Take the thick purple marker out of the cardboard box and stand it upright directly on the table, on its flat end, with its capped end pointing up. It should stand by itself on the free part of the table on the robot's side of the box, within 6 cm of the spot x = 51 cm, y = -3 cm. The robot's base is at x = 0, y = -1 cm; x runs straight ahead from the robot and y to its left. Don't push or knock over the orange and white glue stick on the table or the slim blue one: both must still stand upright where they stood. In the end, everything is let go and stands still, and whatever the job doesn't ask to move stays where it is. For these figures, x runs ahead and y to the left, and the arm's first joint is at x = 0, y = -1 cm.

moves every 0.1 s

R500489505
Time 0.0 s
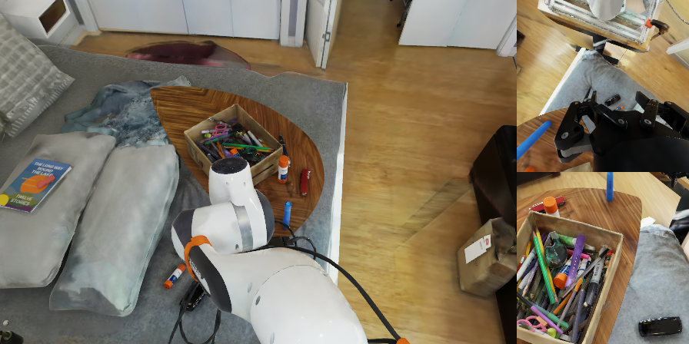C554 R488730337502597477409493459084e524616249

R499479511
R499463525501497500500
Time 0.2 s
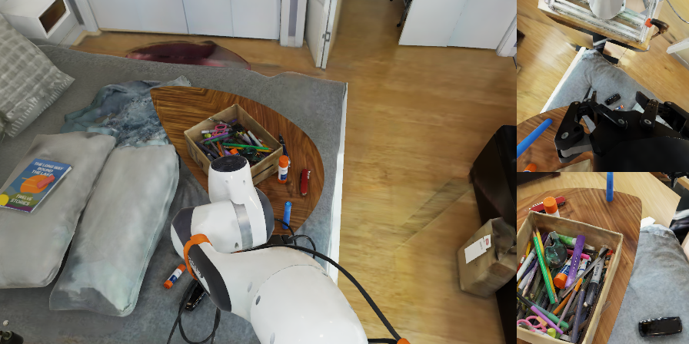C554 R487728338502597477409492459084e524616249

R500451537502494500500
R501449550502491499492
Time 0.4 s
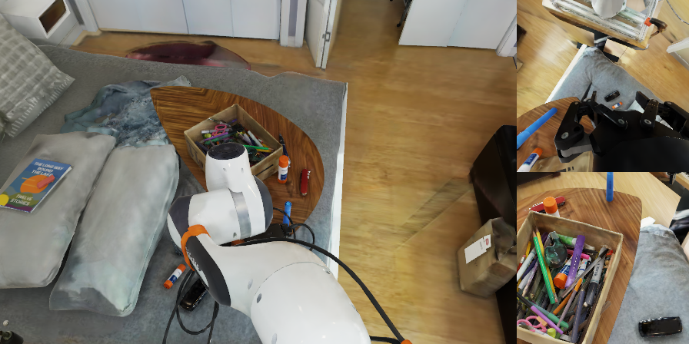C554 R486721343502598480410493456083e524616250

R502452558502490499492
R502463558501490499484
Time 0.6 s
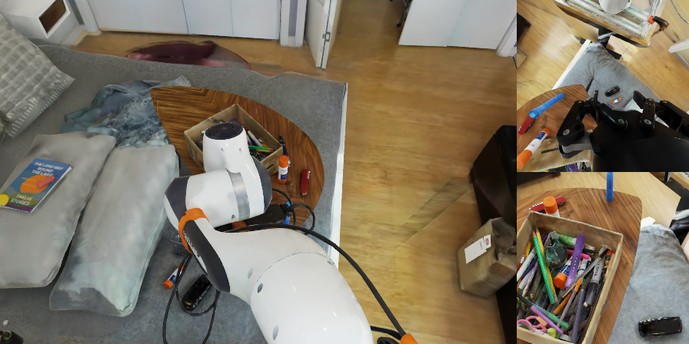C554 R486713351502599483412494452075e523616253

R502473556500491498490
R502480552499491498492
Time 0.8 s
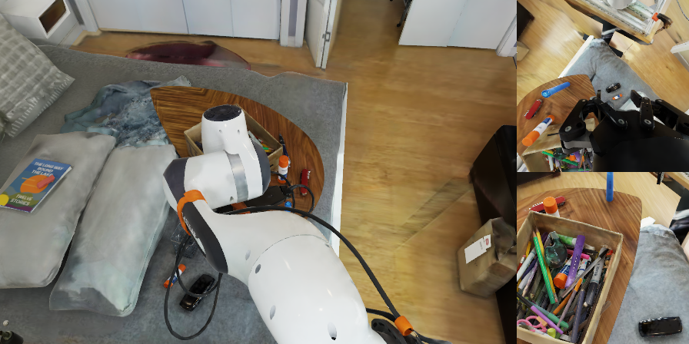C554 R486709358503599485414495449066e522616258

R502483551499491498490
R502484552500492498490
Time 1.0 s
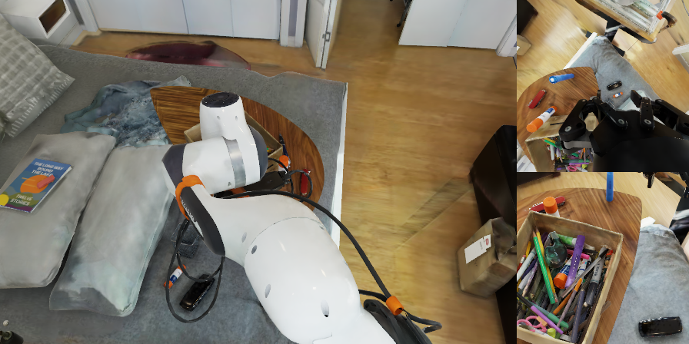C554 R485707365504599486417495445062e521616263

R502485551500492498490
R502486552500492498487
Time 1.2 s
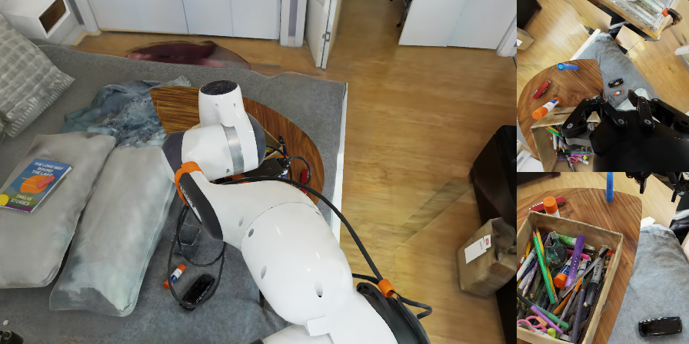C554 R485705372504599487419496442054e519617268

R502488553500492498489
R502489552500492498492
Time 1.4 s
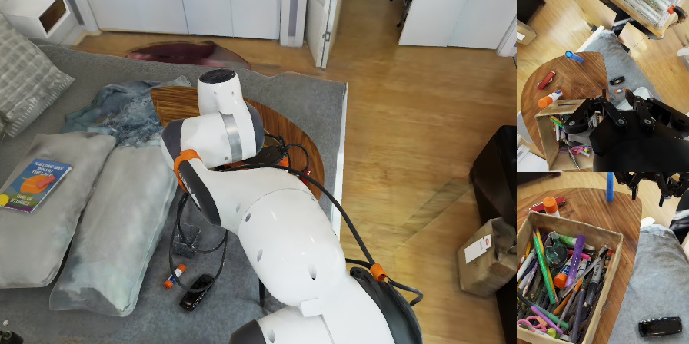C554 R484704379505599489421497439045e518618274

R502492553501492498490
R502493554501492499490
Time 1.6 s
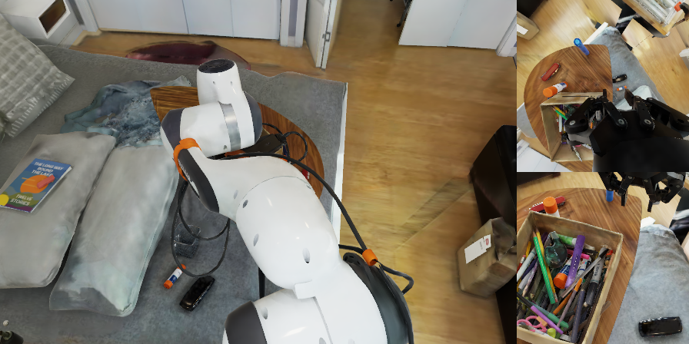C554 R484703386505599490423498436039e516620279

R502494553501492499493
R502497554500492498500
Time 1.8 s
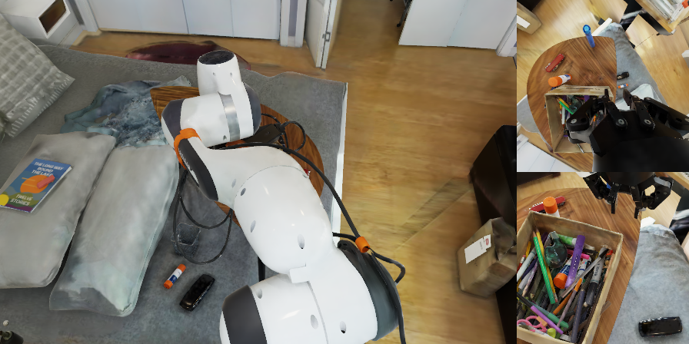C554 R484702393505600492425499434035e515622284

R502499554500493498500
R501501554500494498500
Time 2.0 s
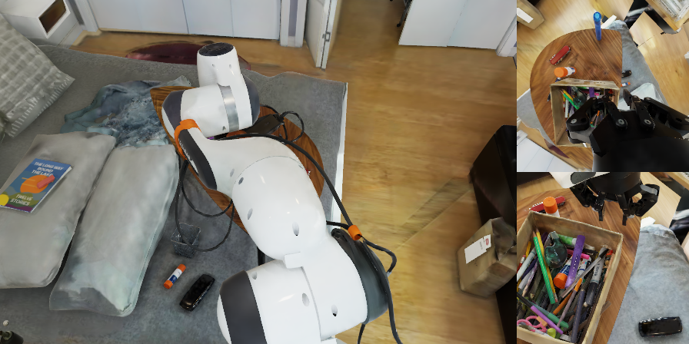C554 R483703400506600493427499431035e514625290

R501506554499495498500
R501509553499497498500
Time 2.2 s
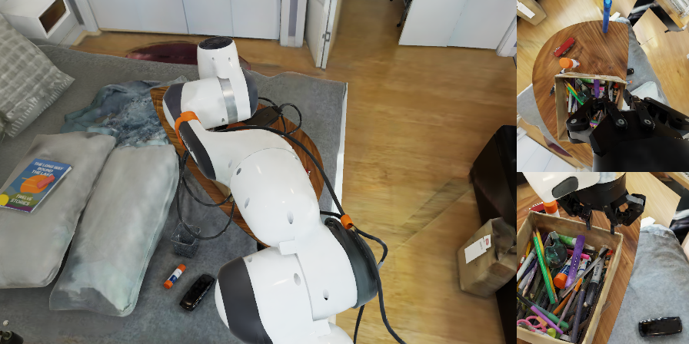C554 R483704407506600494429500430035e512629296

R502510550499498498500
R502508539
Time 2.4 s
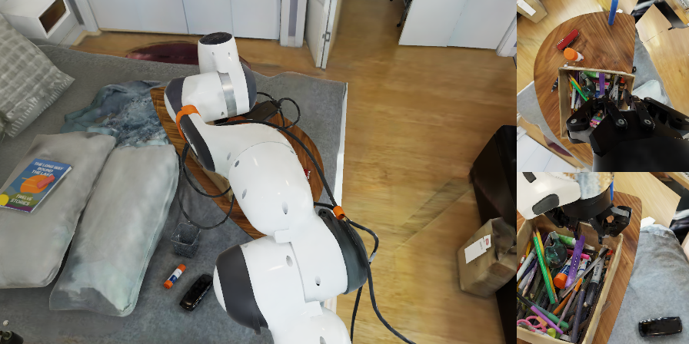C554 R482706414506600494429500430035e511633302

R503510531
R503510525
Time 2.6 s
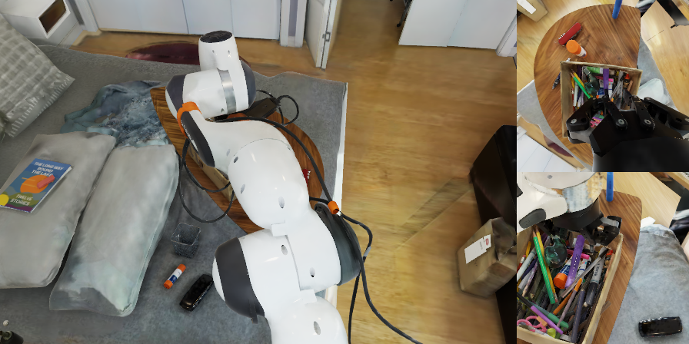C554 R482708418506600493429500430035e510636306

R504510520
R504510517
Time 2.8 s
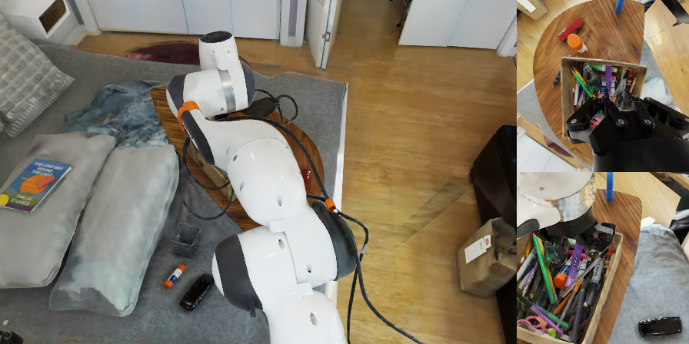C554 R482710420506600493429500430035e510638309

R505508514
R505506512
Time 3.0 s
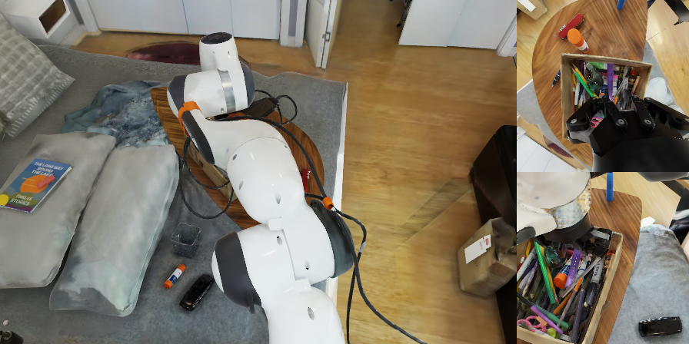C554 R482712422506600493429500430035e509640310

R505505511
R505505510
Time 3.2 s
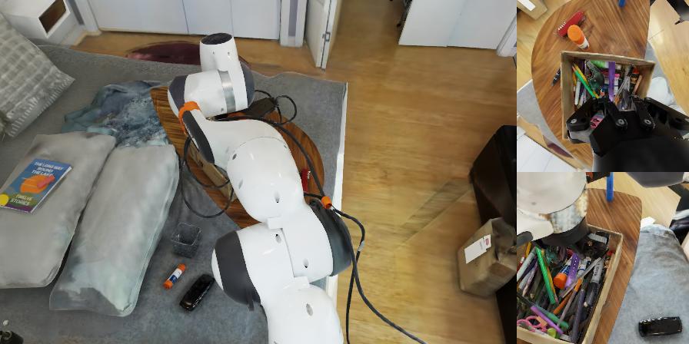C554 R481713423506600493429500430035e509641312

R505505510
R506504509
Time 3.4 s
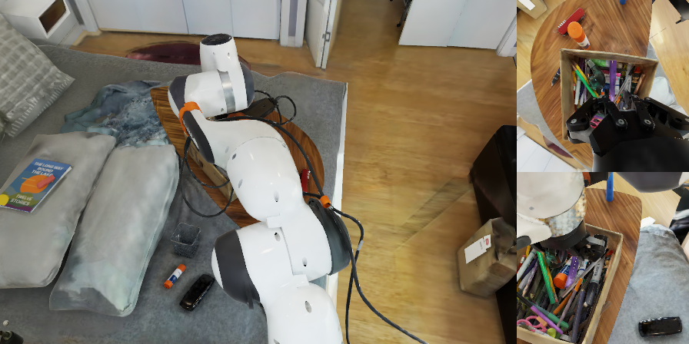C554 R481714424506600493429500430035e509642313

R506502507
R506500505
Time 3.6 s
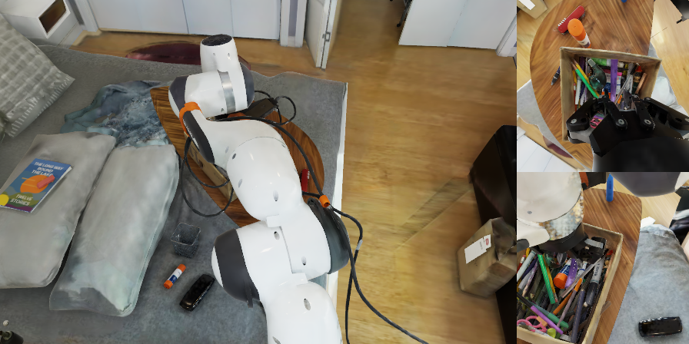C554 R481715424506600493429499430035e509643313

R506498504
R506497503
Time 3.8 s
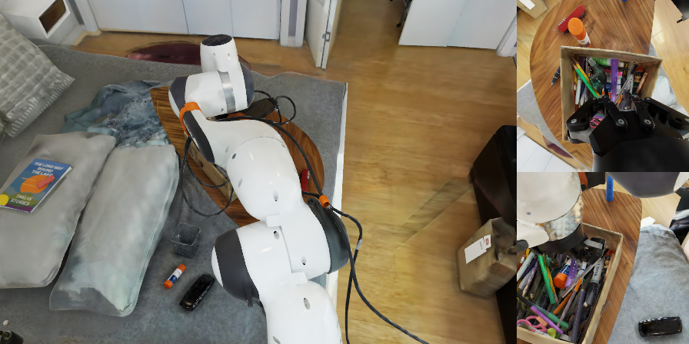C554 R481715425506600493429500430035e509643313

R506497502
R506498502
R506498502
R506498502
R506498502
R506498502
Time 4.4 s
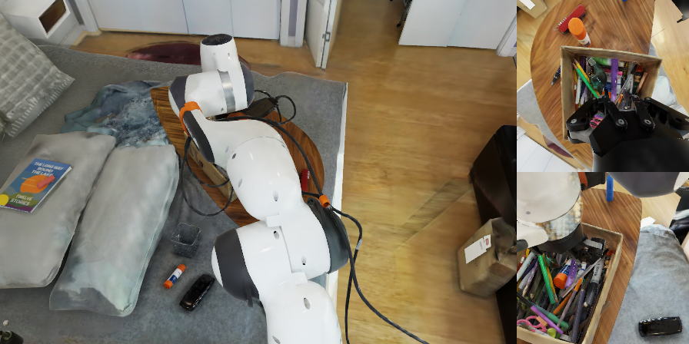C554 R481715425506600493429500430035e509643314

R506498502
R505498502
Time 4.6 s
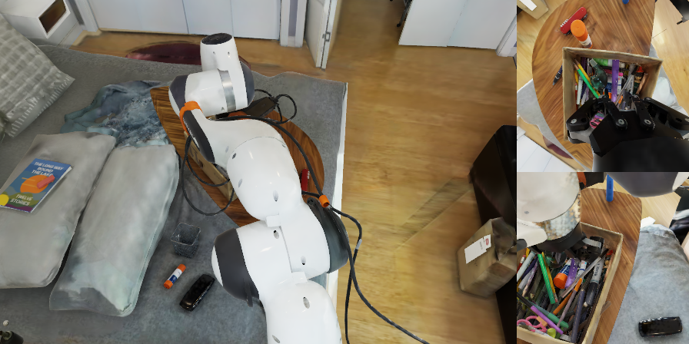C554 R482714425507600493429500429035e509644314

R503499502
hold
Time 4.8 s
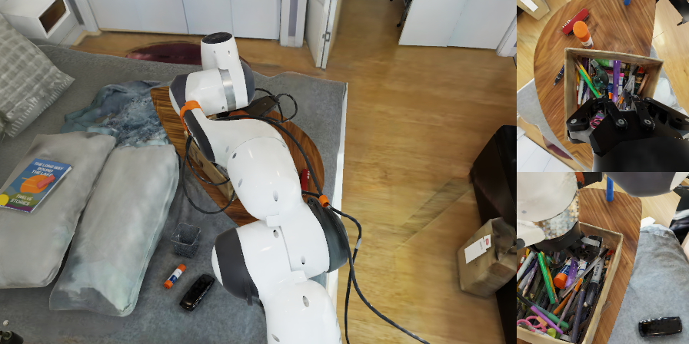C554 R483714425508599493430500429035e509644314

hold
hold
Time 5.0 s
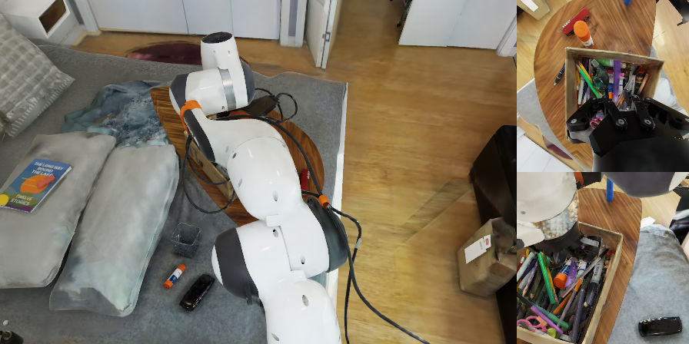C554 R483714426508599493430500429035e509645315

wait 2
R499503498
R499505496
R498506496
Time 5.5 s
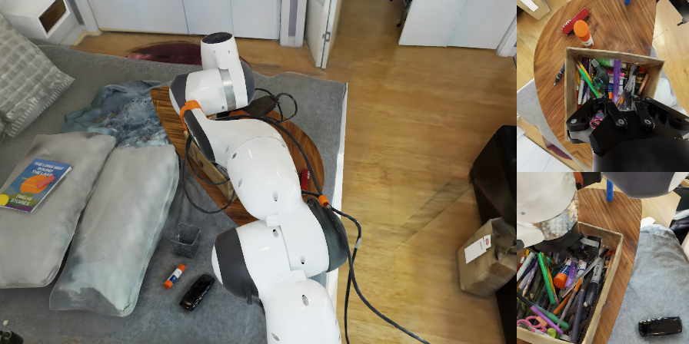C554 R483715426508599493430500429035e509645315

R498508495
R497509494
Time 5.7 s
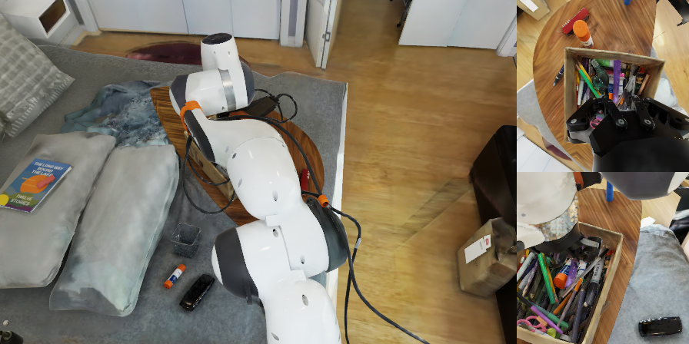C554 R483715425508599492430500429035e509645315

R497508494
R496509494
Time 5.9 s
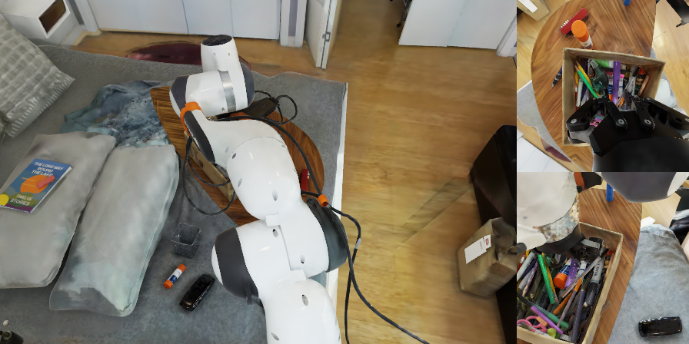C554 R483716425508599491430499429035e509645315

R496510495
R496509495
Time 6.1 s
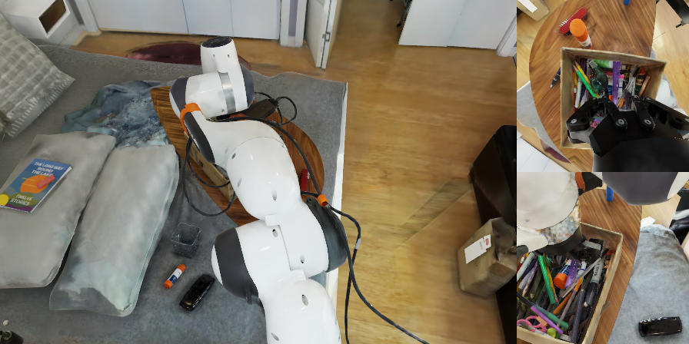C554 R483717424508599491430499429035e508645315

R496509495
R496509495
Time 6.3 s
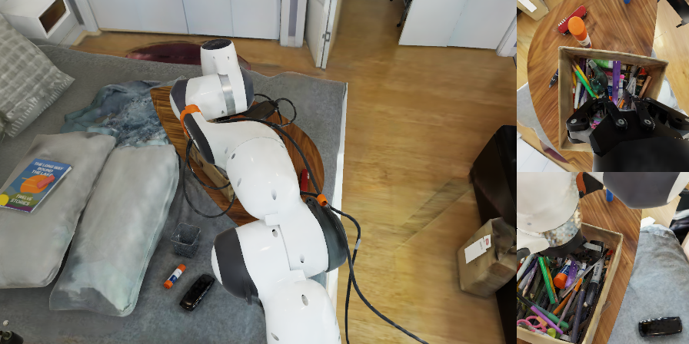C554 R483719424508599491430499429035e508645315

R496507495
R497508495
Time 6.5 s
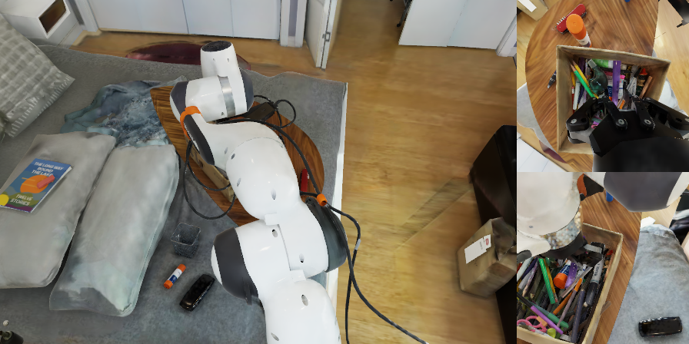C554 R482720424508599491430499429035e508645315

R497508495
R497507495
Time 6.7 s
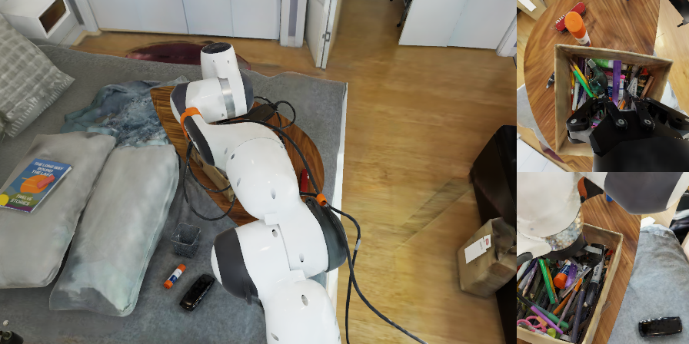C554 R482721424508599491430499429035e508645315

R497507495
R497508495
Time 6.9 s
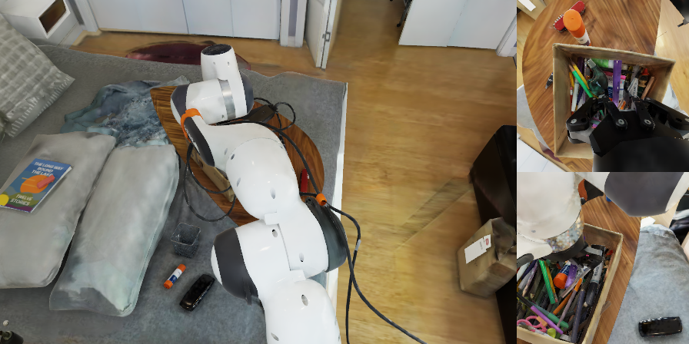C554 R482722424508599491430499429035e508645315

R497506496
R498509496
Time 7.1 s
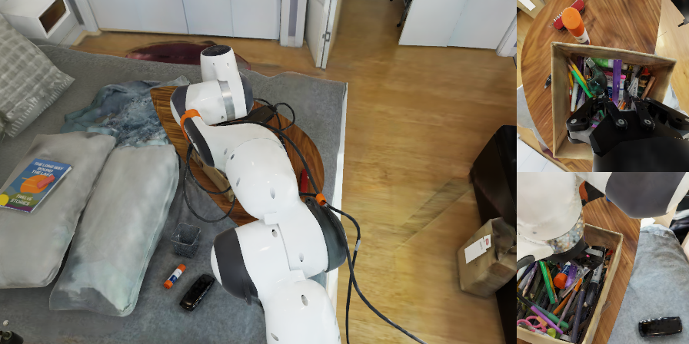C554 R482723424508599491430499428035e508645315

R498510496
R498508496
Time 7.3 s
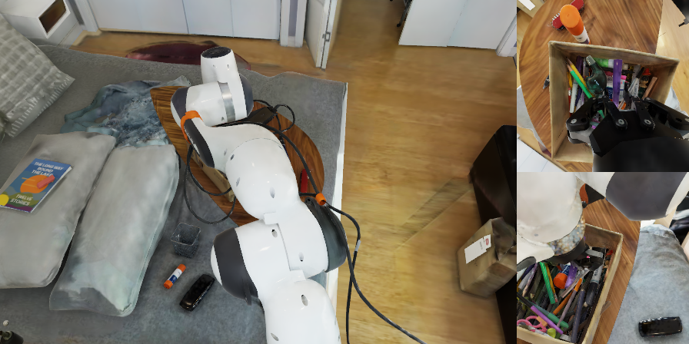C554 R482724424508599491430499428035e508645315

R498509496
R498509496
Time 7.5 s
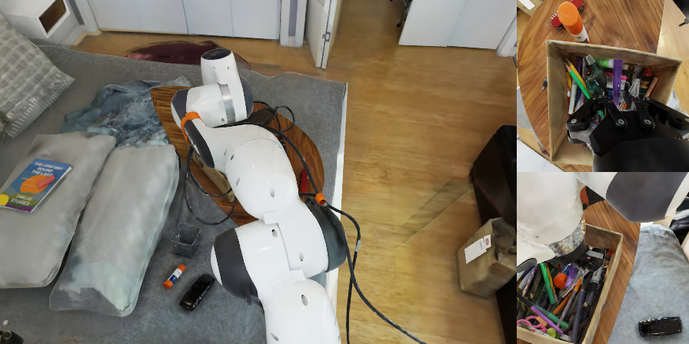C554 R482725424508599491430499428035e508645315

R498508497
R498508497
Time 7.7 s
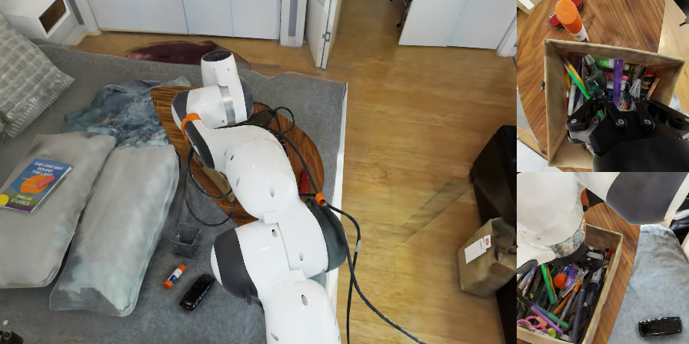C554 R482726424508599491430499428035e508645315

R498509497
R498508497
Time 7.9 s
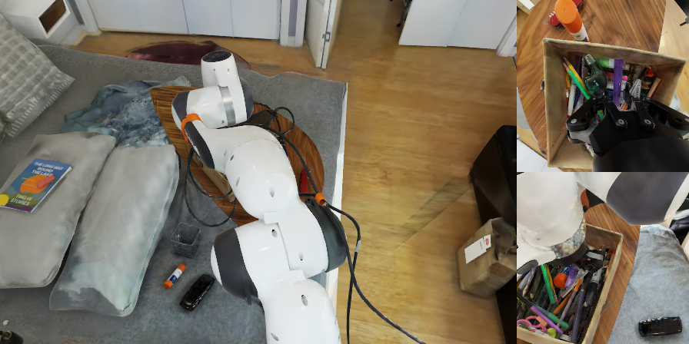C554 R482726424508599491430499428035e508645315

R500500500500500500500
hold
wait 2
